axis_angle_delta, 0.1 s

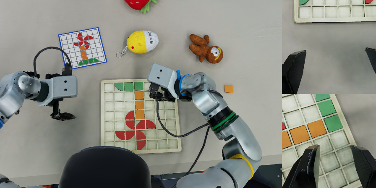R 316 -136 34, 32 51 -80, 91 -41 11, 45. L 286 91 66, 2 -57 -82, -100 3 -5, 81. Camera 1 1 850, 34 -11 -93, -11 -99 7

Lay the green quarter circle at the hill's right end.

right position: -1.7 -3.9 0.8; rotation: 0.08 -0.06 -1.00 24.0; gripper: 4.6
left position: 0.0 0.0 0.0; rotation: 0.81 0.41 -0.42 0.1; gripper: 8.2
